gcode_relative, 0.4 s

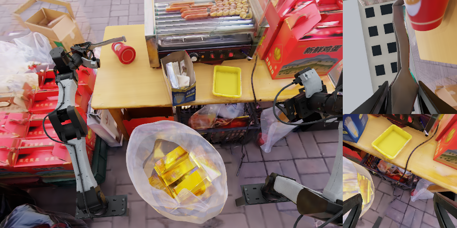R 257 -372 241, 66 21 -72, 40 -91 10, 97. L 721 410 108, 89 -46 -9, -1 17 -98, 40. Camera -87 42 816, 48 -1 -88, -7 -100 -2

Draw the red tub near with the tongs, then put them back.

T1 G91 G1 X0.0 Y0.0 Z0.0 A0.0 B0.0 C0.0 S98.0
T2 G91 G1 X-9.5 Y-3.0 Z3.1 A0.0 B-0.7 C-4.0 S0.0
